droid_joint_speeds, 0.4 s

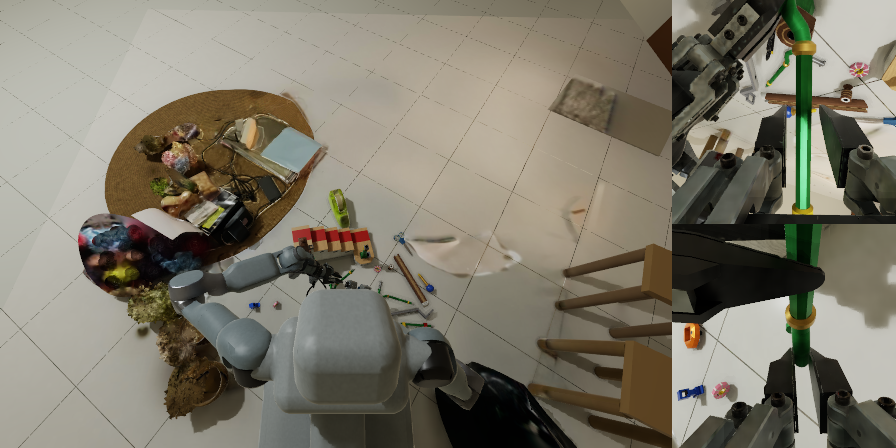R joints -81 58 -14 118 72 -16 35, 262 16 173, 46 48 -75, -4 -83 -55, 10. L joints 13 -39 58 -106 131 -31 -25, 295 -17 233, -10 -67 -74, 95 16 -27, 22. Camera 27 25 1453, 41 -1 -91, 0 -100 2

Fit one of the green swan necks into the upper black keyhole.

[0.00, 0.00, 0.00, 0.00, 0.00, 0.00, 0.00, 1.00, -0.09, 0.19, -0.04, -0.13, -0.03, -0.02, -0.13, 0.78]
